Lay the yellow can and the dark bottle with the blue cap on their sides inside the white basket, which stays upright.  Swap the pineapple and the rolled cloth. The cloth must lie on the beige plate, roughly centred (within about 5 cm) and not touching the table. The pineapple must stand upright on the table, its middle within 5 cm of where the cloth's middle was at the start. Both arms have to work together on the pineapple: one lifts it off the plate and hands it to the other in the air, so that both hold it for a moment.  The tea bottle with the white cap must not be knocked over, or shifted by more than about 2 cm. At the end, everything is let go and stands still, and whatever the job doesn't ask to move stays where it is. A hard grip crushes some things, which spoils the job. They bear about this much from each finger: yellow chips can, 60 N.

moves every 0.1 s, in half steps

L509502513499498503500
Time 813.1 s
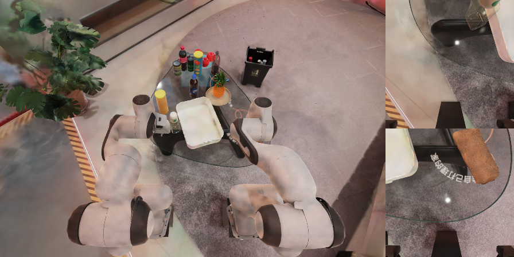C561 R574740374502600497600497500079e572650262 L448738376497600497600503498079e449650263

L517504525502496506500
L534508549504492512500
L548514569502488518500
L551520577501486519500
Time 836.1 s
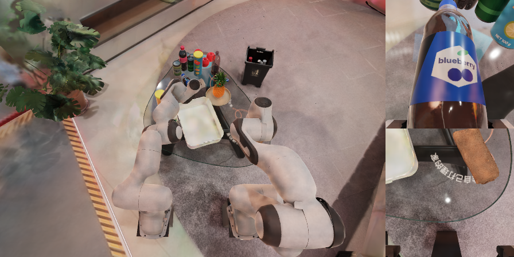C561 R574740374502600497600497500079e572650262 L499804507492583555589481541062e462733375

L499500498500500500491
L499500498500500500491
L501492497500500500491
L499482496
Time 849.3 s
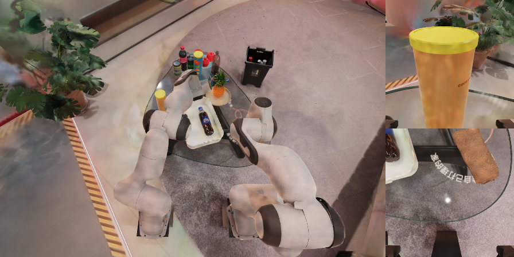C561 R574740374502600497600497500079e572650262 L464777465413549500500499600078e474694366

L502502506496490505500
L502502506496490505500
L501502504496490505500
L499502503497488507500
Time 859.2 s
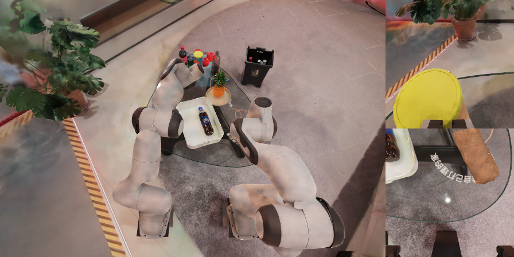C561 R574740374502600497600497500079e572650262 L461763468429570498524527593018e466683362

L533520492516486516540
L545522491524478527540
L539540493528472534533
L530542498529474536522
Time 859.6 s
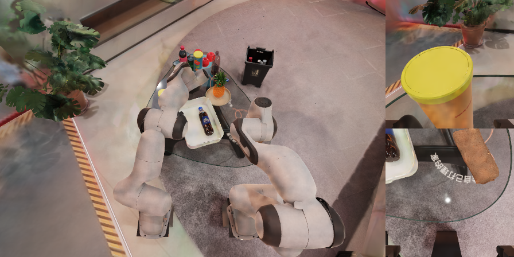C561 R574740374502600497600497500079e572650262 L466770465423563496512520597076e471687363

L519532506526480531500
L508520512523482526500
L502506513520484522500
L499496513520486518500
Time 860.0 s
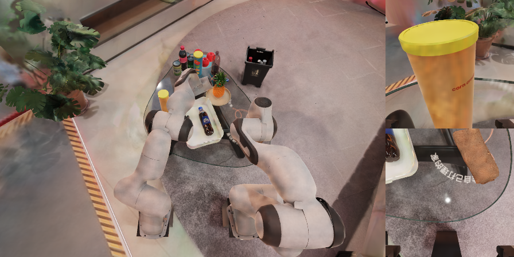C561 R574740374502600497600497500079e572650262 L467778464416554495501512599077e476696365

L504490512516488516500
L504488509515490514500
L506486508513492513500
L507488507513492513500
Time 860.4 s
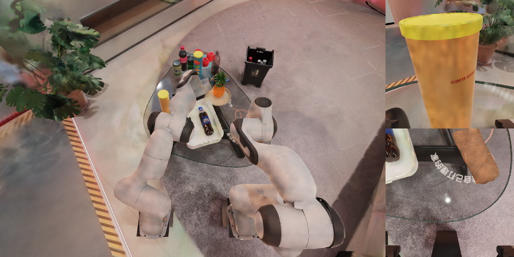C561 R574740374502600497600497500079e572650262 L467781464414551493496507600077e478701366

L507488507512492514500
L507486507511494512500
L508482509510496510500
L507476510508498509500
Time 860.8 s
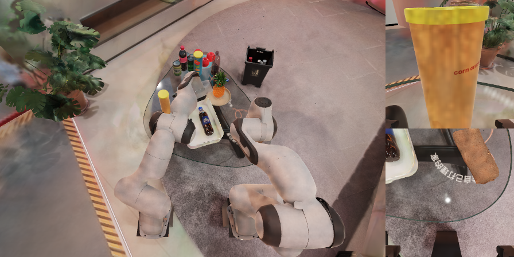C561 R574740374502600497600497500079e572650262 L467783464413548492493504600077e479703367

L506472508506498508500
L506470508505498507500
L505470507505500507500
L505474507
